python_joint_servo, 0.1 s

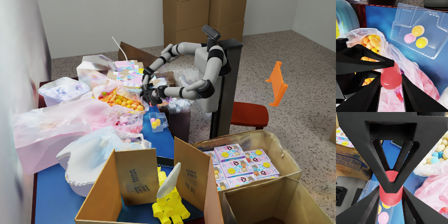R joints -8 68 -24 -127 25 5 -60, 362 -75 205, -7 85 -52, 100 8 1, 32. L joints -60 43 -76 -109 -36 -23 -36, 360 -56 221, 4 -57 -82, -7 82 -57, 31. Camera 856 1552 1296, -29 -77 -56, -94 35 0
right.servo_j([-0.134, 1.193, -0.421, -2.217, 0.440, 0.083, -1.039])
right.gripper.move(0.032)
left.servo_j([-1.050, 0.749, -1.322, -1.911, -0.627, -0.409, -0.631])
left.gripper.move(0.031)

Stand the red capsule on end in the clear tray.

right.gripper.move(0.028)
left.gripper.move(0.025)
